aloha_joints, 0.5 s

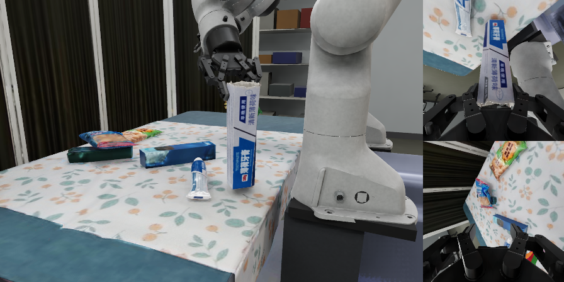R joints -12 -29 25 -157 78 137 -51, 428 -71 289, 37 62 -69, -46 -52 -71, 63. L joints 6 -29 -29 -160 8 95 -16, 191 252 216, -48 50 -72, -73 -68 1, 56. Camera -31 873 282, 41 -88 -25, -91 -42 -1
[0.109, -0.505, -0.499, -2.799, 0.139, 1.666, -0.283, 0.66, -0.203, -0.514, 0.435, -2.733, 1.369, 2.384, -0.897, 0.74]

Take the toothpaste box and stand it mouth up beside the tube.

[0.126, -0.467, -0.511, -2.811, 0.174, 1.704, -0.304, 0.65, -0.196, -0.527, 0.430, -2.745, 1.399, 2.397, -0.936, 0.74]
